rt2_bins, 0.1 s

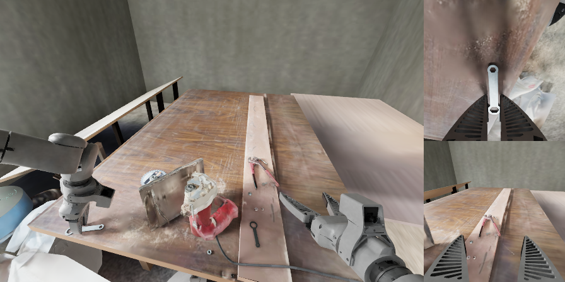R 220 -247 190, 93 3 -36, 2 -100 -3, 119. L 230 490 18, -4 34 -94, -99 -12 0, 25. Base. Camera -116 26 604, 84 0 -54, -1 -100 0

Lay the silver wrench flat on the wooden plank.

0 128 128 128 128 128 128 2 128 128 130 128 128 129 221 128 128 128
